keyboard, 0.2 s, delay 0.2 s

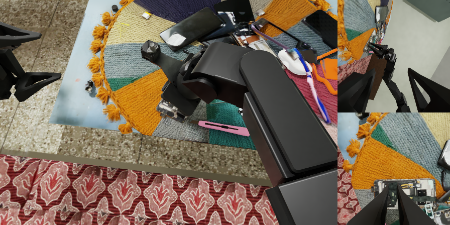R 2 425 206, -37 90 23, 52 0 86, 18. L -214 305 214, 98 2 18, -5 -91 42, 73. Camera 452, -1 94 35, 100 1 0

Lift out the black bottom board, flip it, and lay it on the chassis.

R> d1 w4 e1 x5
